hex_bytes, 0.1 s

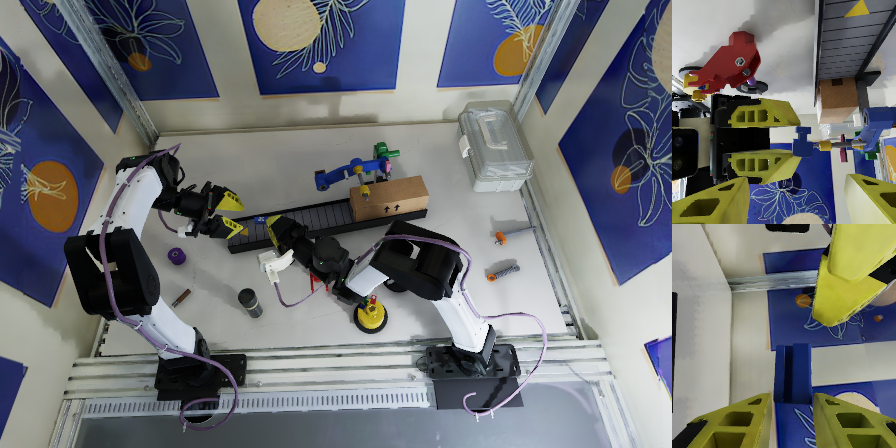R -177 775 487, -76 -8 64, 10 -100 -1, 19. L -244 741 484, 79 61 6, -7 -1 100, 46. Camera 941, -3 85 53, 100 3 0

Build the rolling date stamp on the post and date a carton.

800800800800800800EB77FC7FC8487ED801801800
